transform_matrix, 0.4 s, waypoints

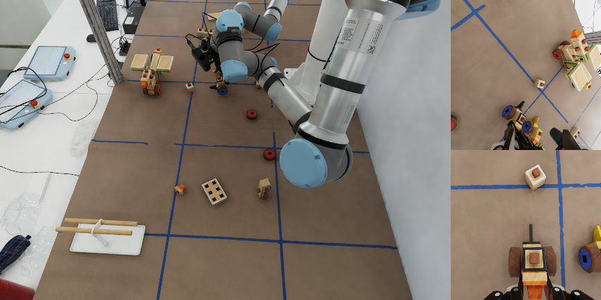R 421 68 87, 7 -1 -100, -3 -100 1, 31. L 478 200 283, 26 -48 -84, 64 -57 52, 65. Camera 385 1124 1007, 2 -57 -82, -100 -4 0
right matrix: 0.998 -0.026 0.065 0.421 -0.025 -1.000 -0.015 0.068 0.066 0.013 -0.998 0.087; gripper: 0.031
left matrix: 0.726 0.638 0.256 0.478 0.669 -0.570 -0.477 0.200 -0.158 0.518 -0.841 0.283; gripper: 0.065

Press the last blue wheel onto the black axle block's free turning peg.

right matrix: 0.997 -0.033 0.064 0.421 -0.032 -0.999 -0.016 0.068 0.065 0.013 -0.998 0.076; gripper: 0.000
left matrix: 0.720 0.644 0.260 0.478 0.677 -0.569 -0.466 0.200 -0.152 0.512 -0.846 0.283; gripper: 0.066
